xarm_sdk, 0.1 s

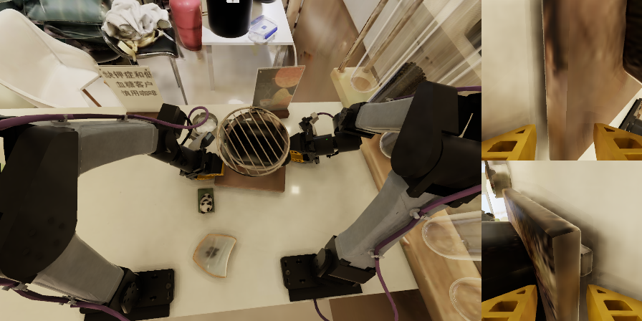R 322 -194 30, 13 85 -51, -13 -50 -86, 30. L 268 21 25, -15 -71 -68, -9 -68 73, 35. Camera 62 -1 563, 41 -9 -91, -9 -99 6
right.set_servo_cartesian([322.1, -194.2, 30.1, -120.9, 2.5, -10.5])
right.set_gripper_position(273)
left.set_servo_cartesian([268.2, 21.3, 25.0, 133.3, 2.2, -10.0])
left.set_gripper_position(324)

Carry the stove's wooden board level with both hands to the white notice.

right.set_servo_cartesian([328.1, -190.3, 28.5, -123.2, 0.3, -11.2])
right.set_gripper_position(283)
left.set_servo_cartesian([274.1, 9.6, 23.2, 133.3, 0.8, -9.4])
left.set_gripper_position(329)
